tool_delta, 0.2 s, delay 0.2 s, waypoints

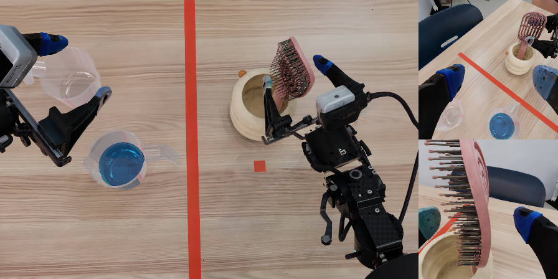R 120 658 278, -39 2 92, 92 2 39, 75. L -136 490 208, 69 41 60, 65 0 -76, 71. Camera 819, 0 97 25, 100 0 0

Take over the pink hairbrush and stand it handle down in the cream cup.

R502498464500499500501 L500500500499500500501
